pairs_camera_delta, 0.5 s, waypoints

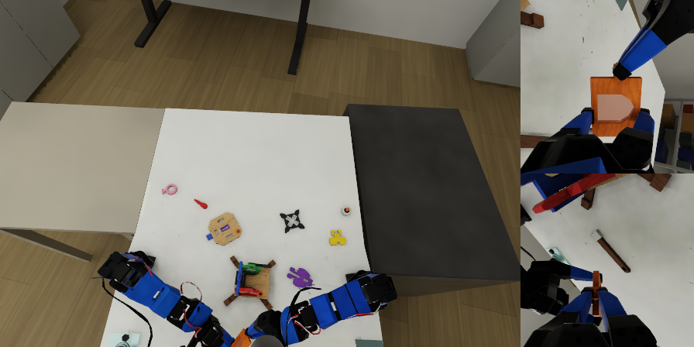R -9 362 609, -68 52 51, 70 67 26, 7. L -61 387 612, 70 65 28, 33 6 -94, 47. Camera 824, 2 -47 -88

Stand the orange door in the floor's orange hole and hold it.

R: position x=+0 y=+0 z=+0 rotation rx=-0.5 ry=+0.5 rz=+0.3 grip=-7 | L: position x=+0 y=-1 z=+3 rotation rx=+0.0 ry=+0.0 rz=+0.0 grip=+15
